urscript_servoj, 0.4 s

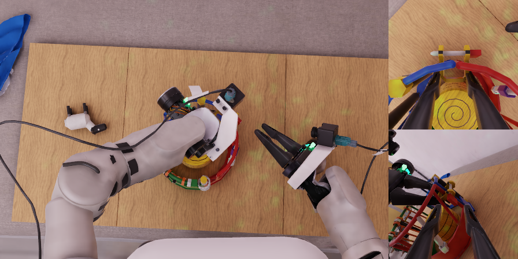R joints -17 -27 32 22 70 35 0, 306 -104 109, 71 71 -3, 48 -51 -72, 26. L joints -78 12 -105 25 -88 13 30, 328 -24 108, 34 -39 -85, -76 -65 0, 29. Camera 141 26 1058, 18 0 -98, -3 -100 0
servoj([-0.2941, -0.4675, 0.5644, 0.3841, 1.2207, 0.6025, 0.0010]) # right
rq_move(96) # right
servoj([-1.3698, 0.2080, -1.8328, 0.4297, -1.5429, 0.2240, 0.5253]) # left
rq_move(81) # left

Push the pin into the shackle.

servoj([-0.2909, -0.5142, 0.5968, 0.3594, 1.2586, 0.5986, -0.0179]) # right
rq_move(101) # right
rq_move(255) # left
